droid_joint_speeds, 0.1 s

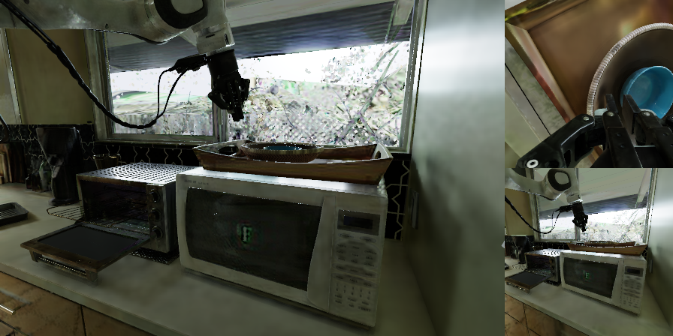R joints -44 5 25 -75 0 103 89, 629 -225 461, 36 -9 -93, 88 -31 37, 14. Camera 39 -599 447, 86 48 -19, 49 -87 0

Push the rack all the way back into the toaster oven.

[0.13, -0.84, -0.04, -0.90, 0.38, 0.21, -0.30, 0.92]
